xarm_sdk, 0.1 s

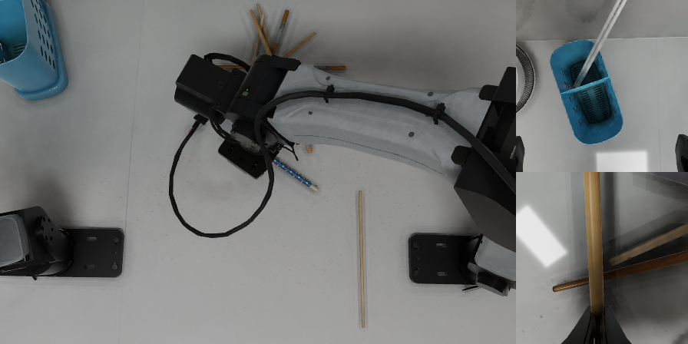R 160 16 19, 3 5 -100, 83 -56 0, 6. L 278 352 294, 45 -2 -89, -2 -100 1, 98. Camera -2 6 712, 18 1 -98, 2 -100 -1
right.set_servo_cartesian([160.0, 15.7, 18.7, -180.0, -3.2, 56.1])
right.set_gripper_position(55)
left.set_servo_cartesian([277.9, 352.5, 294.3, 179.4, -26.6, -0.9])
left.set_gripper_position(850)

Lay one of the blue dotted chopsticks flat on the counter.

right.set_servo_cartesian([160.6, 17.6, 38.6, -179.8, -3.7, 55.5])
right.set_gripper_position(26)
left.set_servo_cartesian([277.8, 352.5, 294.4, 179.4, -26.6, -0.9])
